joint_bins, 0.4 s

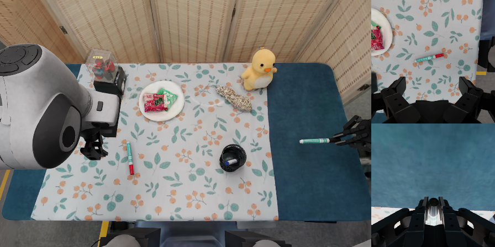R joints -15 22 -29 -118 33 110 -20, 412 -521 122, -2 50 -87, -100 -4 0, 16. L joints 1 -41 1 -153 -1 113 46, 332 257 309, 1 -2 -100, -100 -2 -1, 85. Camera 141 24 861, 40 2 -92, 3 -100 -1

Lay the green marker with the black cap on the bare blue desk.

113 154 133 152 134 125 119 0 128 128 128 128 128 128 128 255
